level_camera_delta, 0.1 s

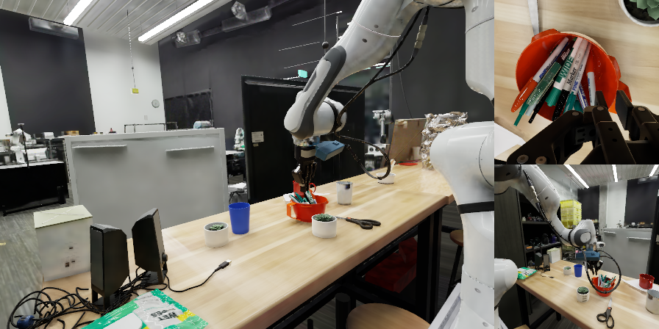R 199 213 888, 0 98 20, -70 14 -70, 18. Camera 351, -1 13 99, 100 5 0

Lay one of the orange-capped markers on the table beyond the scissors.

R491505513506497495501
